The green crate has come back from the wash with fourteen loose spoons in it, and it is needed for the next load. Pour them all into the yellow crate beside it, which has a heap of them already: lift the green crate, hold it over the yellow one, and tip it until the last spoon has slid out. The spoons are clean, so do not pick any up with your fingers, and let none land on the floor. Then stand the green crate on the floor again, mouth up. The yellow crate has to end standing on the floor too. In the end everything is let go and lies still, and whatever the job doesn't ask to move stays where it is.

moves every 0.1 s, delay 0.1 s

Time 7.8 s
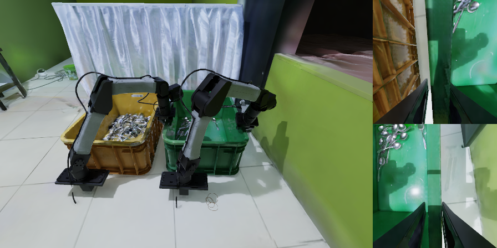C536 R569629420493591541600509497031 L473633434505598520600496495032

R498513511504499502500 L503512508502498498500
R496511509503500503495 L500513505501498500494
R495512507502500504495 L498513504501498501494
R493511506502500504490 L497514503500498501490
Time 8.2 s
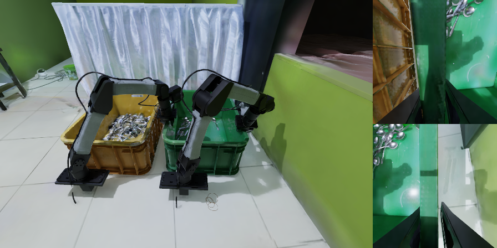C536 R570632422495590543600507498026 L475635436508597522600493495027

R493510506502500504492 L496514502500498502492
R492506505501500505488 L496509502500499502487
R493504504501501505489 L497505502500499501491
R495498507504501504480 L498501505502500501481
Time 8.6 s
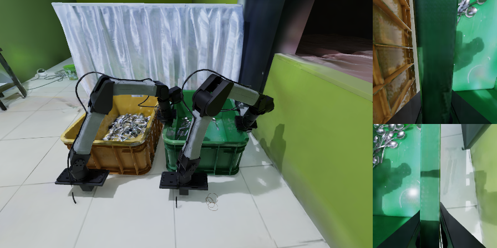C536 R569632422494590543600506501017 L474635436507597522600493499016

R498494511507502503483 L500498509505501500484
R501482515511502502484 L500490513508501500484
R503470520516501500484 L500482517512500499484
R505453526522500497490 L500471523516499499490
R507436533527499495490 L500460528521498498490
R504417534532498492490 L499448531524498495490
R501397534536497488490 L497437535528497493490
